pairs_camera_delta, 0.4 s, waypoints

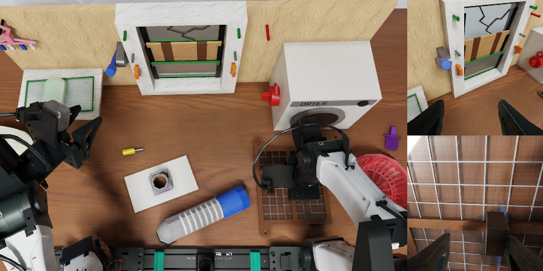R 232 132 883, 0 38 92, -1 -92 38, 48. L -226 -37 664, 49 -68 55, 87 43 -24, 48. Camera 914, 0 -33 -94

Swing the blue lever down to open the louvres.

R: position x=-22 y=-74 z=-52 rotation rx=+18.4 ry=-5.2 rz=+20.0 grip=-1 | L: position x=+5 y=-78 z=+35 rotation rx=-29.5 ry=-12.9 rz=-18.2 grip=+1
